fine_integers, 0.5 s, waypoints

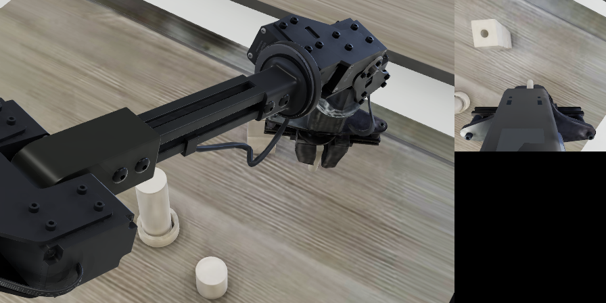R 398 -64 94, 16 13 -98, 45 -89 -5, 7. Camera 30 -197 592, 51 32 -80, 54 -84 0
39837,-6351,9428,-29567,-6959,-2802,730

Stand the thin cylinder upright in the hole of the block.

41536,-65,14628,-27199,-5201,-8867,0
